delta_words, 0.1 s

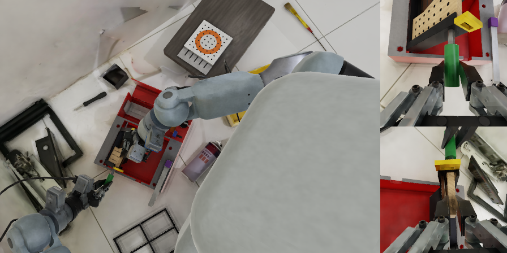R -223 1006 107, -59 72 -36, -80 -49 34, 10. L -270 1018 23, 40 80 44, 89 -24 -38, 18. Camera 1200, 0 98 20, 100 0 0

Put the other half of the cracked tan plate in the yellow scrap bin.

R right 3 up 6 near 1 close 10 L left 6 up 2 away 2 tipleft 1 close 18
